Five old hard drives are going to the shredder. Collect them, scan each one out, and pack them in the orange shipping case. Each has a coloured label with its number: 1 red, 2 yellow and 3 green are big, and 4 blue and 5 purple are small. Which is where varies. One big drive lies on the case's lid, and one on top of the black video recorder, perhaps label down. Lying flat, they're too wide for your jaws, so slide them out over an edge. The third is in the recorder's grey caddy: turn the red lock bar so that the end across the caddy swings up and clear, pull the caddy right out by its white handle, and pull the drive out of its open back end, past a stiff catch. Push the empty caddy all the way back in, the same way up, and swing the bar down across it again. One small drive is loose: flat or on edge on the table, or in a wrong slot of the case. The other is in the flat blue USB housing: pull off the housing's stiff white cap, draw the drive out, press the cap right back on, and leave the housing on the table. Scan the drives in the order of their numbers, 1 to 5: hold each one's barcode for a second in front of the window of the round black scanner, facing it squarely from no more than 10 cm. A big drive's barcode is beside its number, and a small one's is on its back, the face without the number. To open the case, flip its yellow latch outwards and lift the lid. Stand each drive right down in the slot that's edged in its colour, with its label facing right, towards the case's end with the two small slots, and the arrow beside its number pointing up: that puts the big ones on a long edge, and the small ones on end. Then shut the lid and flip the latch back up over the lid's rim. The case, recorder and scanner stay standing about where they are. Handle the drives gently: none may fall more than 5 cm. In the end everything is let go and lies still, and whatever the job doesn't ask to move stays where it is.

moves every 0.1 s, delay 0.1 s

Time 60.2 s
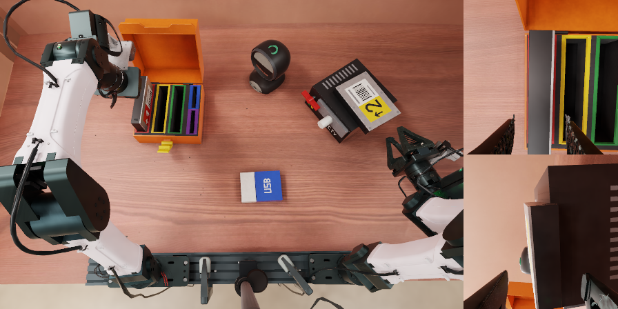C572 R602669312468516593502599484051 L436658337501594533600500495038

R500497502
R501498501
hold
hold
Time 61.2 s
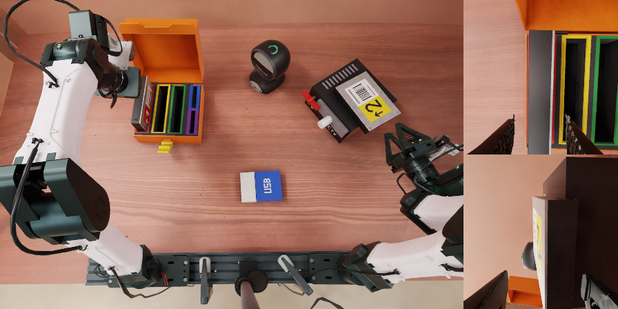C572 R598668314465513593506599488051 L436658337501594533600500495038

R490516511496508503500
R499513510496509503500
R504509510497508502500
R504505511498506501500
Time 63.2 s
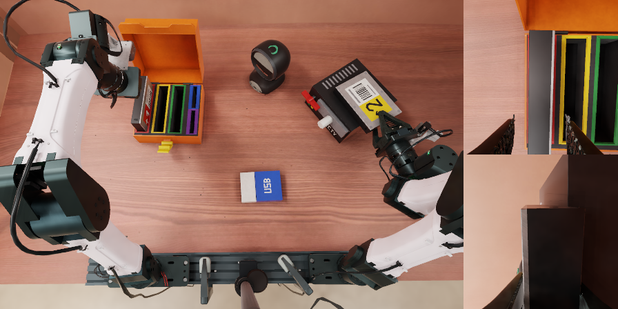C572 R594671325472513595505599488029 L436658337501594533600500495038

R500503499499501501473
R500503499499501501473
R500503499
R500503499
R500503499
R500503499
R500503499
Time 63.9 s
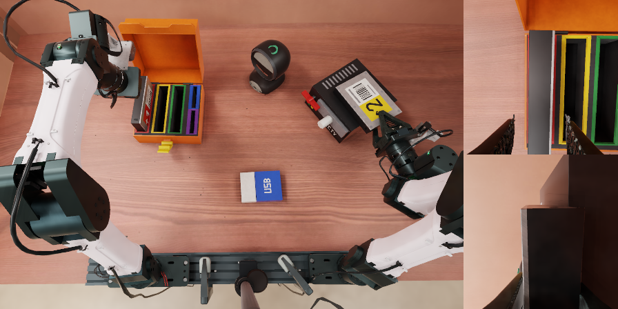C572 R594670325472513595505599488028 L436658337501594533600500495038

R500503499
R500503499
R500503499
R500503499
R500503499
R500503499
R500503499
R500503499
R500503499
R500503499
R500503499
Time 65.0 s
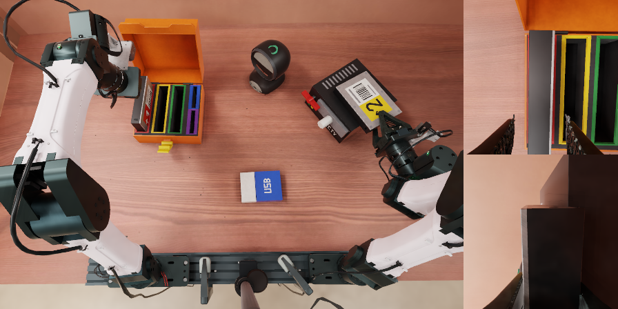C572 R594670325472513595505599488028 L436658337501594533600500495038

R500502500
R500502500
R500502500
R500502500
R500502500
hold
R500497495 L511500495501497497535
R501492490501501502490 L522501491501494495535
R499479494504499503490 L543494484503488490516
R496466499506497504490 L557487480505483486500
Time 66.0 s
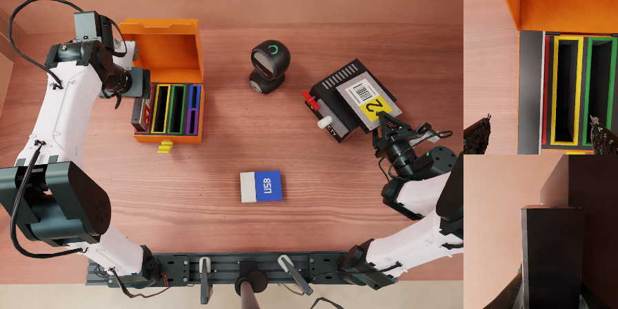C572 R594670324473513595504599488028 L442657336503594535600498498072

R480458507504492509490 L565481478507478483500
R464450513502488512490 L565480478507475480500
R446445517500484515490 L564483477506473478500
R434439517501481516490 L562486477505472477500
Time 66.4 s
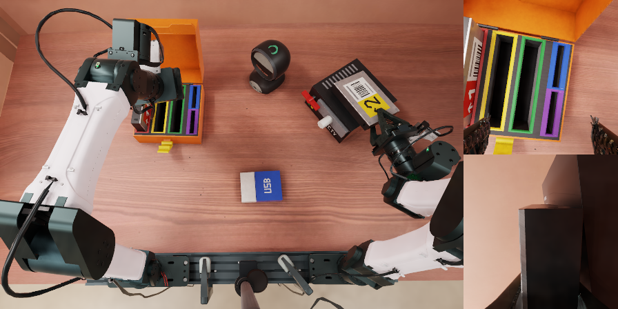C572 R587666326468518593489597478027 L466648331513587548597479512072

R431434511501481516490 L561484478505472477500
R433428507502482515490 L559481481506472476500
R436423501503483514490 L557482481506471475500
R438417497505484513490 L556485479506471475500
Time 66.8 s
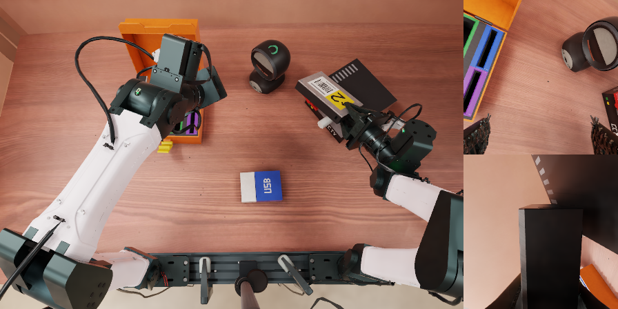C572 R563661326449527582475586456027 L491638325523576561584453526072

R453418497509487510490 L555488477505472474500
R465421498513490508490 L553489478506472473500
R482432501515493505490 L549490480506472473500
R489440503516495503490 L546490482506473473500
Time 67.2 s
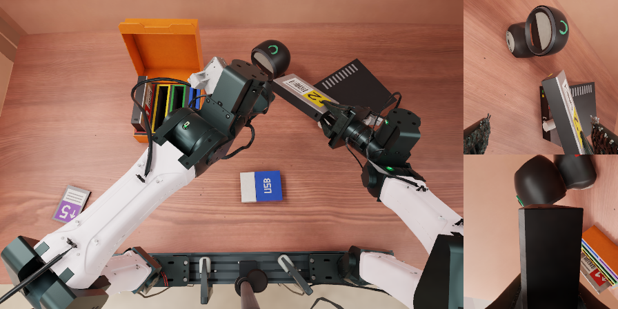C572 R551654323441529576470579447027 L516630317531561573561428534072

R494443505517495501490 L537497490505475478500
R494443504518495501490 L531506497503478482500
R493442504519494500490 L521514509502482489500
R493441504519494500490 L514512515502486493500
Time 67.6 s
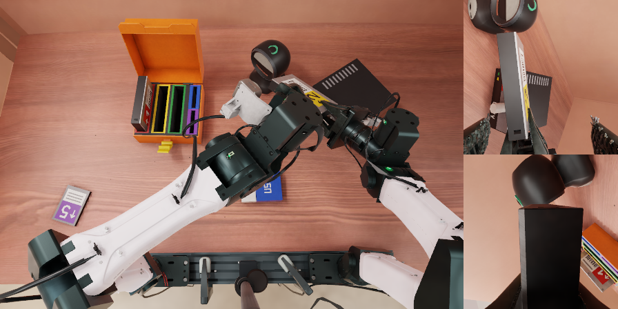C572 R552653323442529576469579447027 L530628313530550581537415538072

R493447503518494500490 L506509517501490496500
R493462500513494500490 L504509514501494499500
R495484498505495500490 L502507510501496500500
R497499498 L500507508500497501500
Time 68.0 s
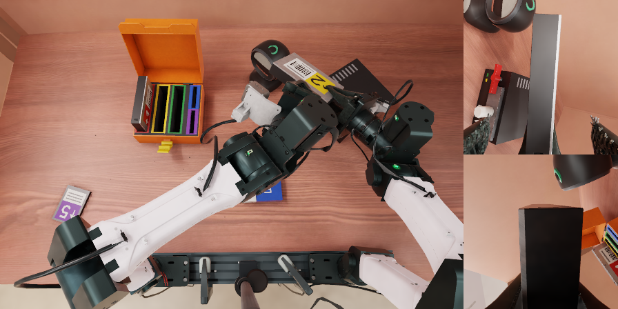C572 R550640324438516577471586459027 L532629316527548584531414539072

L499506506
R501501501 L499506506
R502502501 L499507506
R502501502 L499508506
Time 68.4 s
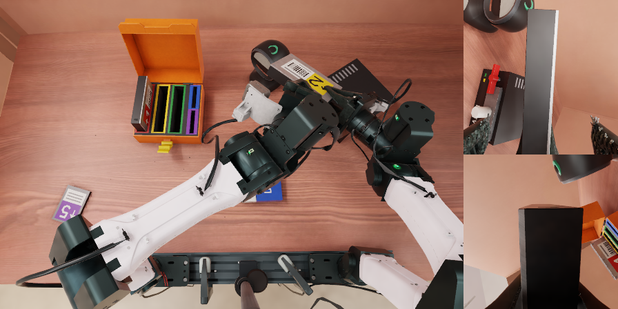C572 R549640324437516576471586458027 L532629317527548584531413539072

R502500502 L499507504
R502501502 L499503502
R502502501 L499500502
R502502501
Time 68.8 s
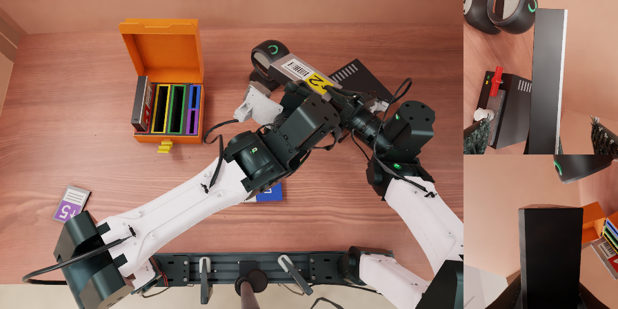C572 R549639324437516576472586458027 L532631317525548584531414540072

R501502501
R501502501
R501502501
R501502501
R501502501
R501502501
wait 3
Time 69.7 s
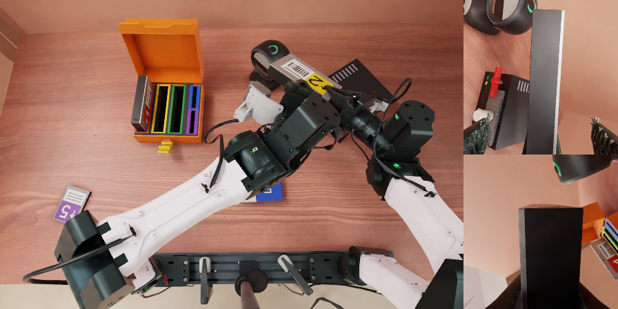C572 R549640324437516576472586458027 L532631317525548584531414540072

hold
L503502502
L506504504502500500500
L510507509
L511510512502501501500
L509510510
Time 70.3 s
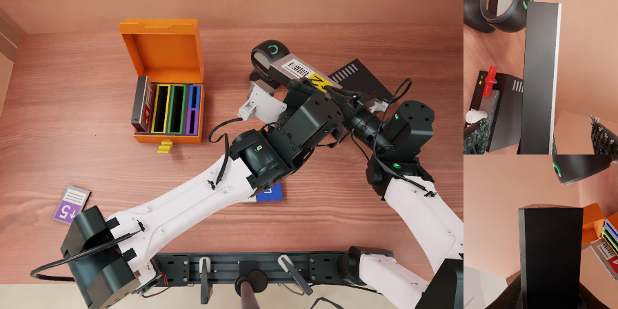C572 R550640324437516576472586458027 L536632320526546585529413539072

L506508510
L505504509
L505503509
L505504508
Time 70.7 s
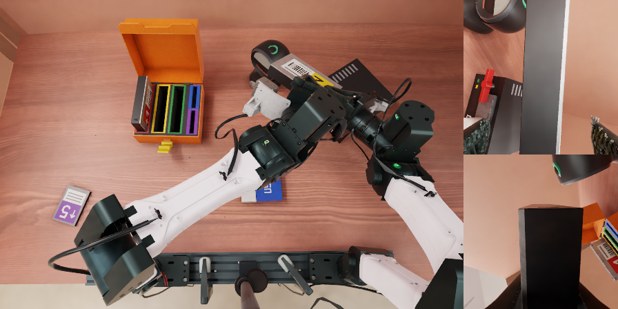C572 R550640324437516576472586458027 L537634324524546586529412538072

L505505507500503502500
L505505506500503501500
L506505505500503501500
L506505505500503501500
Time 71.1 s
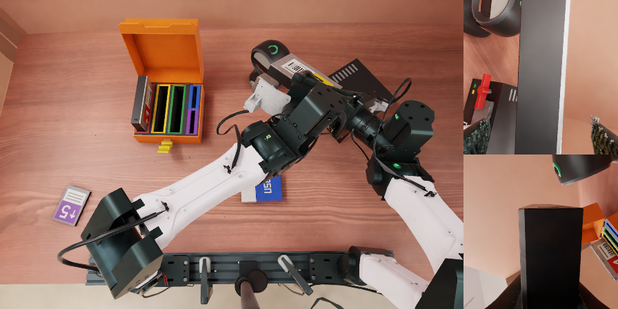C572 R550640324437516576472586458027 L537636327524545586529412538072

L506504502499504501500
L504502501499504501500
L504501499500504501500
L504501498500503501500
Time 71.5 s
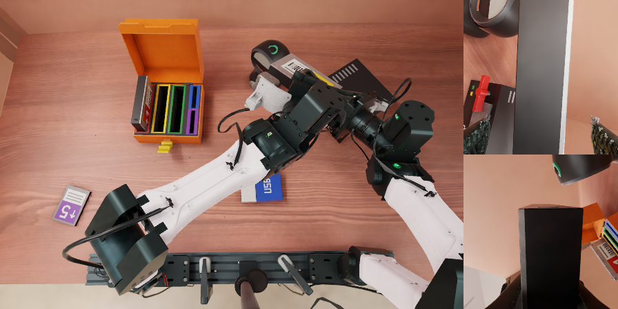C572 R550640324437516576472586458027 L537636328524545586529412538072

L504502498499503501460
L504502498499503502460
L504502498499503501460
L502502498499502501468
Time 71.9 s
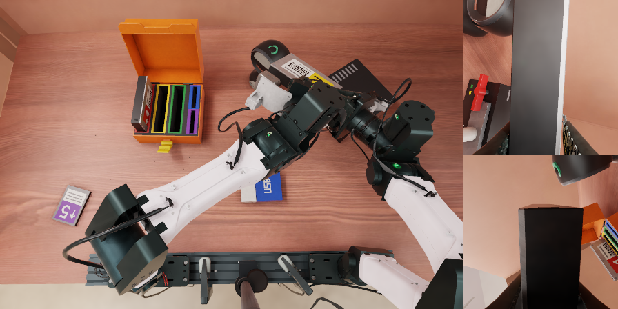C572 R550640324437516576472586458027 L538636328525546586531413538026

L502501498500502500476
L501500499500501500475
L501500499500501500475
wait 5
R499500499500500501533
R499500499500500501533
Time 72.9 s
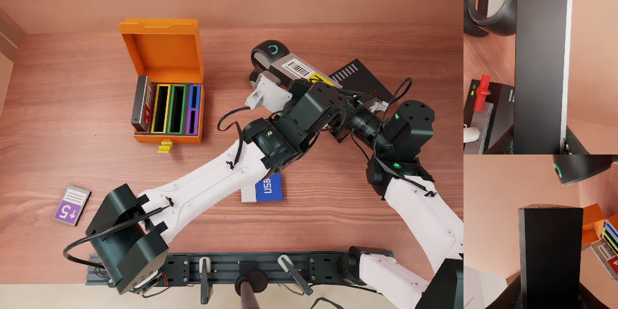C572 R550640324437516576472587459033 L538637328525546585531413538026

R500502499499500501525
R500505498 L497498500
R500505498 L496496501501497500490
R500505498 L496496501501497500490
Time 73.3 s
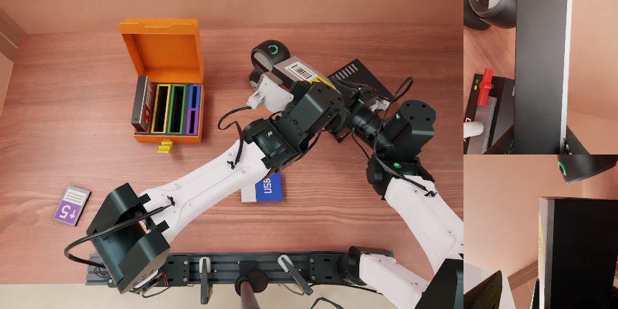C572 R550639325437515576471587459059 L539638327528547584533414538026

R500505498 L496495501502497500490
R500505498 L496495502502497499490
R506503491 L496495502
R512501483 L498496501
R525499469500501497514 L499496500
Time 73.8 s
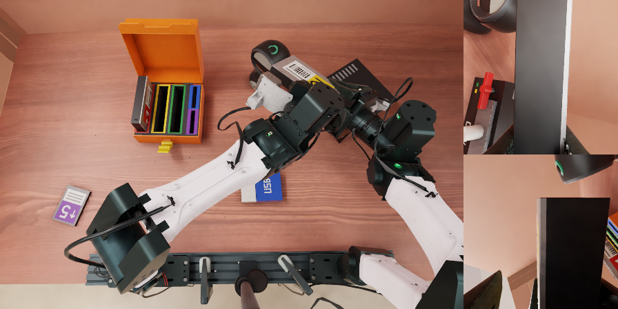C572 R551638323437516576471586458059 L538638327526547585533413538026

R533500458501501495514 L499497500
R533505457502503484507 L499499500497498502490
R528510460503503474500 L500501500494497506490
R522517462503500461500 L498497504490494512490
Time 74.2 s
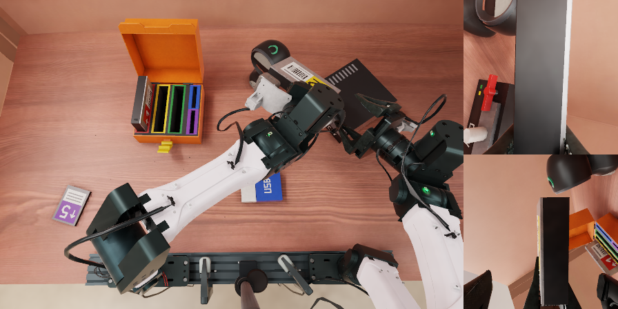C572 R563640309444527579474584453072 L536641326521553582537418543026

R521517463503498451500 L500490510488492515490
R518509473506495453500 L494490510487492519490
R518502482508494458500 L488493510487493521490
R515501493507496471500 L480506512487497526490
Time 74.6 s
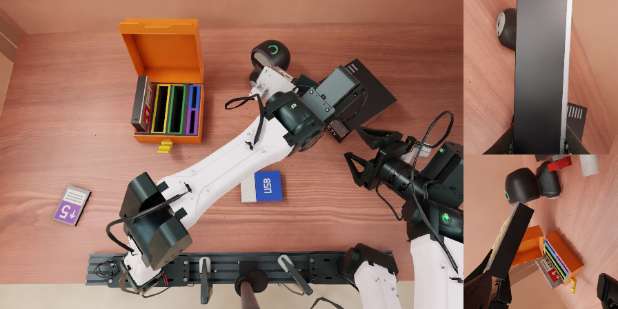C572 R566647296455549575508586449072 L533640326500572570554442561026

R511500500505498482500 L474518517486501529490
R509498503504499489500 L466534527486506534490
R507498503502500493500 L462545534487510537490
R506497503501501495500 L460549537491512539490
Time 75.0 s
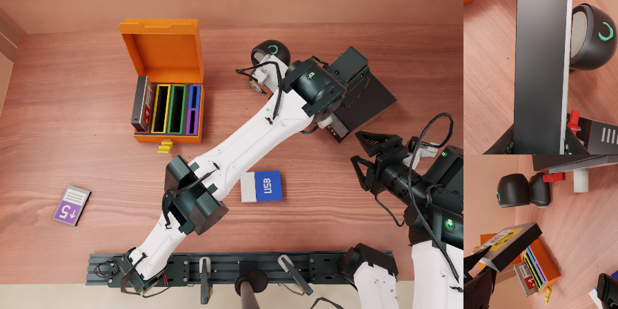C572 R567647295459551575520586453072 L525650332477579556569473567026

R506497502501501496500 L458548536494513542490
R505498502 L466535529497511535490
R503500501 L471528521498508531490
L480517512499505522490
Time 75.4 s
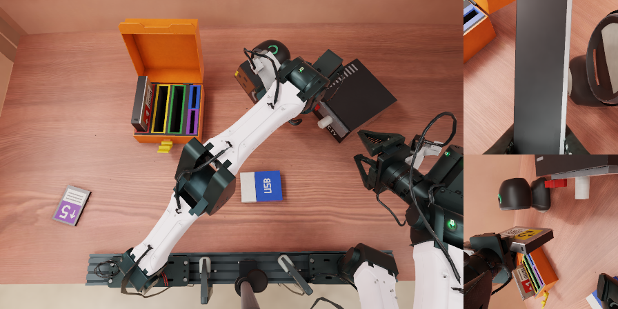C572 R568647295461551576523586454072 L516663341460572556580498560026

L485510506499503515490
L488505503499502511490
L489504502499501509490
L489504502499500508490
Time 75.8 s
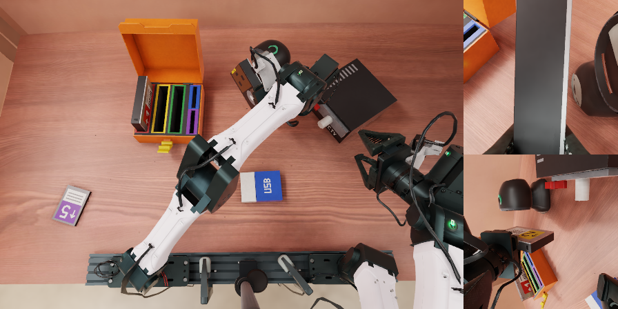C572 R568646295461551577523586454072 L515665342457570557582503558026

L490503502500500507490
L491504502499500506490
L493504501499500505490
L496502501
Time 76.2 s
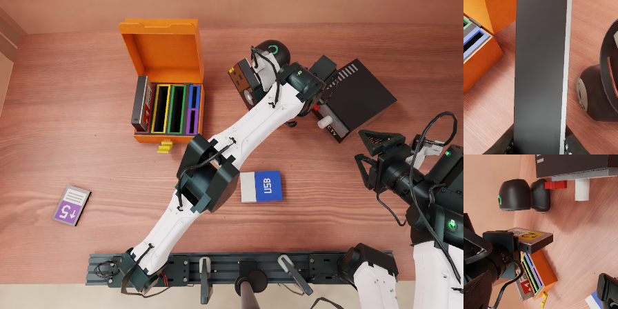C572 R568646295461551577523586454072 L513665343454567557581507558026

L498502500
L500502499
L500502499
L500502499
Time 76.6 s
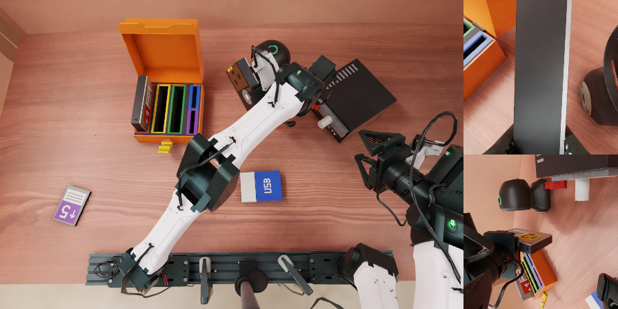C572 R568646295461551577523586454072 L513665343452567557581509558026

L500502499
hold
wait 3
L497487500496502496490
L494474500492505494490
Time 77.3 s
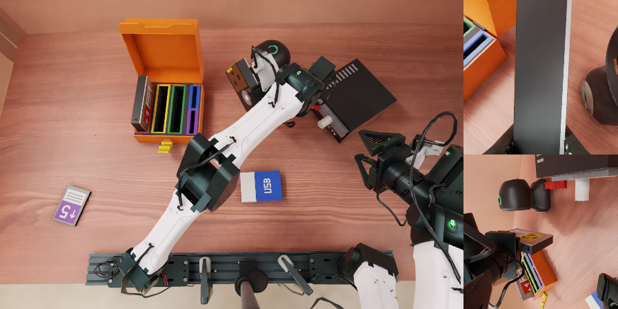C572 R568646295461551577523586454072 L512666343452567557581510557026

L484463498482512489490
L478450498476518482490
L472437495474525476490
L472424492477531470490
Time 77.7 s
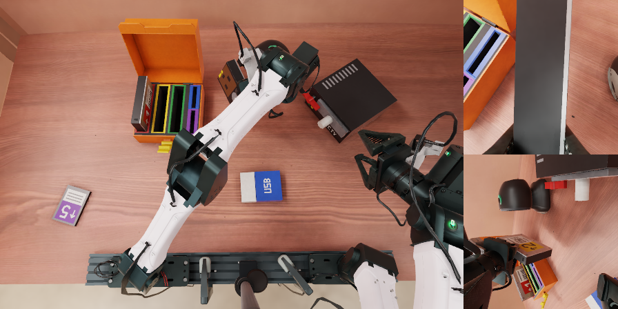C572 R568646295461551577523586454072 L501663341460583538587521545026

L473421489483536466490
L474425486486540464490
L472439486491540468490
L471452490496538470490
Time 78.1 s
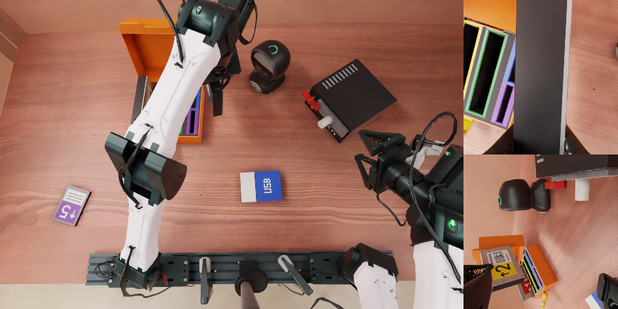C572 R568646295461551577523586454072 L482645340492596525598503519026

L467463491500530479490
L462469486502523488490
L462480484506514502490
L463489485510508513490
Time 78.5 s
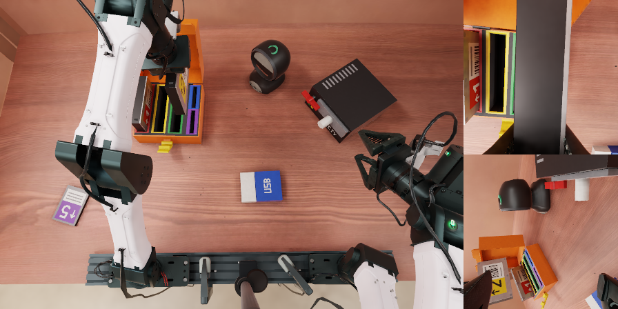C572 R568646295461551577523586454072 L462642338503598521600497502026

L471493486517506515490
L476495485521506514490
L485492483520506509490
L491489483516506506490
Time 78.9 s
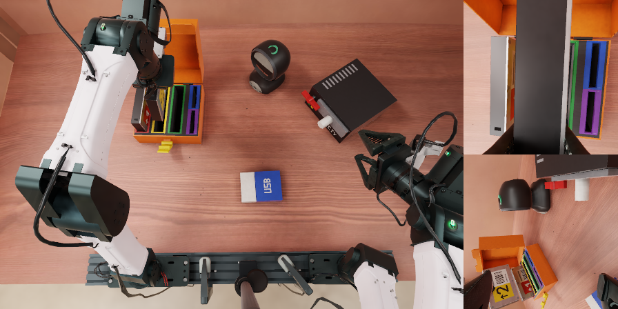C572 R568646295461551577523586454072 L452647335486592537599516498026

L498485490511505501490
L503483496508504498490
L506486501507503496490
L507489503507503496490
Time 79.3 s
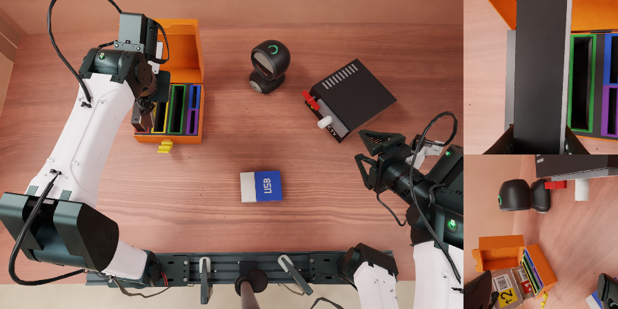C572 R568646295461551577523586454072 L450649332482589541598521497026

L506498503506503495490
L506505503506503495490
L506511503506503495490
L505513503505502495490
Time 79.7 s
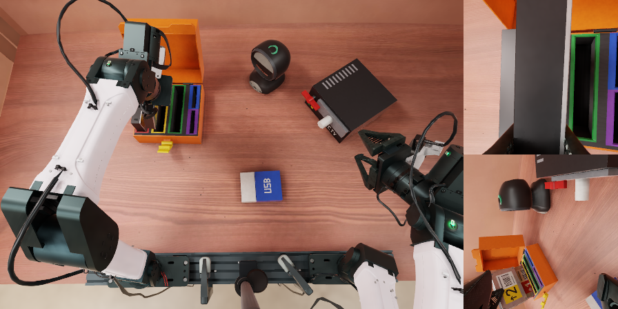C572 R568646295461551577523586454072 L450656333481589542597522497026

L506507503505502494490
L506501503505502494490
L507494504505503494490
L508490504505503494490
